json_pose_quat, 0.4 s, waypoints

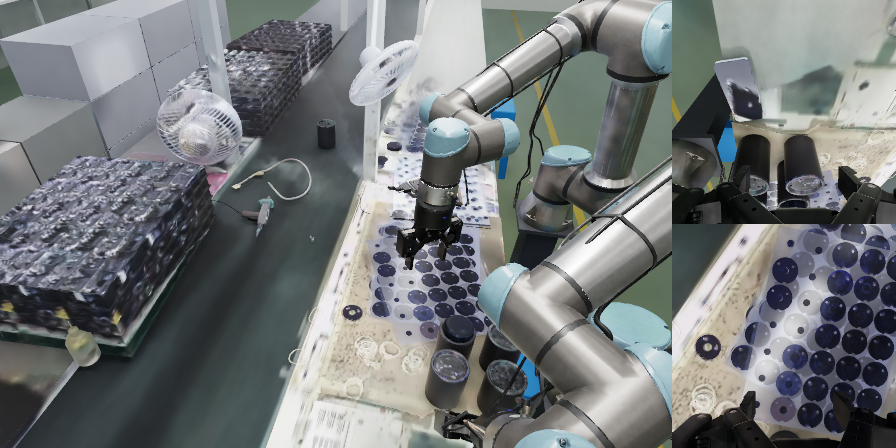R 346 153 156, 0 0 -100, -82 -57 0, 77. L 236 507 161, 7 -59 -81, 100 6 4, 88. Camera 369 888 812, 19 -77 -61, -97 -24 0
{"right": {"position": [0.346, 0.153, 0.156], "rotation": [0.002, -0.886, 0.463, 0.001], "gripper": 0.077}, "left": {"position": [0.236, 0.507, 0.161], "rotation": [0.239, 0.656, 0.687, -0.201], "gripper": 0.088}}

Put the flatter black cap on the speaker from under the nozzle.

{"right": {"position": [0.376, -0.068, 0.131], "rotation": [0.002, -0.712, 0.702, 0.000]}, "left": {"position": [0.236, 0.506, 0.161]}}
